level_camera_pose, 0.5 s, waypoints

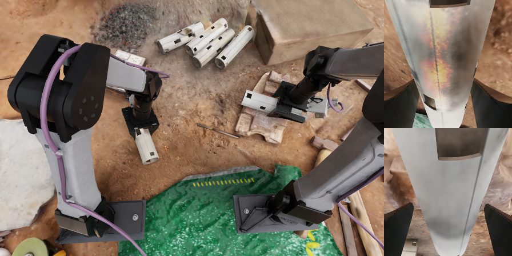R 322 571 316, 2 100 4, -37 4 -93, 87. L -190 627 217, -32 93 -16, 85 36 38, 60. Camera 661, 1 93 36, 100 -1 0
R581643329502600504463504407087 L452657304468593484585536538060

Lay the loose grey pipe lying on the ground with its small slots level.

R579643329502600504464504407087 L452658303467593482585537537019
